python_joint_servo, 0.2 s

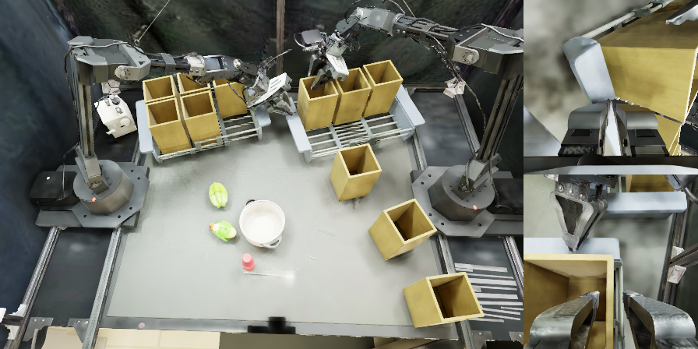R joints -53 19 -1 32 63 -80, 321 -97 137, -15 51 -85, 96 28 -1, 24. L joints 36 24 8 -58 34 -3, 247 -34 93, -4 -73 -69, -6 -68 73, 0. Camera -380 9 831, 49 4 -87, 4 -100 -3
right.servo_j([-0.922, 0.337, -0.024, 0.553, 1.104, -1.399])
right.gripper.move(0.024)
left.servo_j([0.625, 0.418, 0.133, -1.010, 0.591, -0.058])
left.gripper.move(0.000)

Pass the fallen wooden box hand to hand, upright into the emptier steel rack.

right.servo_j([-0.918, 0.333, -0.031, 0.553, 1.109, -1.394])
left.servo_j([0.627, 0.436, 0.155, -0.990, 0.589, -0.057])
left.gripper.move(0.003)
